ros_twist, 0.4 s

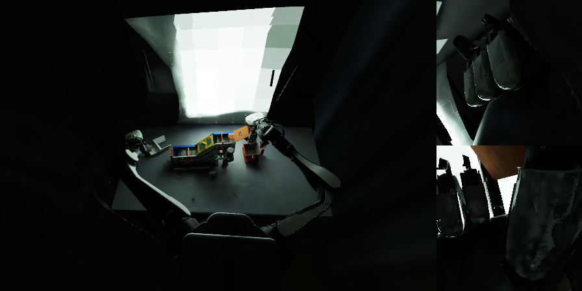R 518 -87 233, -5 41 -91, -99 -16 -1, 69, tips 27 118 76, 29 24 82, 27 73 8, 43 70 -3, 56 69 -17. L 473 500 94, 38 -41 -83, 73 68 0, 34, tips 26 -99 81, 27 -38 83, 22 -72 16, 38 -71 6, 54 -70 -5. Camera -198 31 1221, 54 4 -84, 9 -100 2

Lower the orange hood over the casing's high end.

right_twist: {linear: {x: 0.005, y: 0.020, z: -0.006}, angular: {x: -0.02, y: 0.02, z: 0.05}}
right_gripper: {position: 0.024}
right_thumb: {thumb_x: 0.000, thumb_y: 0.000, thumb_z: 0.000}
right_index: {index_x: 0.000, index_y: 0.000, index_z: 0.000}
right_middle: {middle_x: 0.000, middle_y: 0.000, middle_z: 0.000}
right_ring: {ring_x: 0.000, ring_y: 0.000, ring_z: 0.000}
right_little: {little_x: 0.000, little_y: 0.000, little_z: 0.000}
left_twist: {linear: {x: 0.000, y: 0.000, z: 0.000}, angular: {x: 0.00, y: 0.00, z: 0.00}}
left_gripper: {position: 0.040}
left_thumb: {thumb_x: 0.000, thumb_y: 0.000, thumb_z: 0.000}
left_index: {index_x: 0.000, index_y: 0.000, index_z: 0.000}
left_middle: {middle_x: 0.000, middle_y: 0.000, middle_z: 0.000}
left_ring: {ring_x: 0.000, ring_y: 0.000, ring_z: 0.000}
left_little: {little_x: 0.000, little_y: 0.000, little_z: 0.000}
